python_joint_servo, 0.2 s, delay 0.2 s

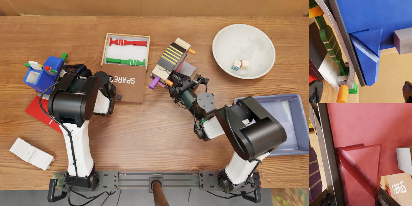R joints 24 112 24 85 -12 99, 376 -42 139, 80 59 -4, -14 12 -98, 44. L joints -8 132 43 85 -74 -81, 399 358 93, 40 91 -3, 21 -6 97, 78. Camera 55 23 816, 30 -1 -95, 0 -100 1
right.servo_j([0.422, 1.953, 0.413, 1.477, -0.211, 1.731])
right.gripper.move(0.044)
left.servo_j([-0.139, 2.296, 0.746, 1.482, -1.295, -1.410])
left.gripper.move(0.078)

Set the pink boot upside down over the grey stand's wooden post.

right.servo_j([0.423, 1.966, 0.409, 1.476, -0.218, 1.727])
right.gripper.move(0.064)
left.servo_j([-0.200, 2.155, 0.626, 1.410, -1.156, -1.271])
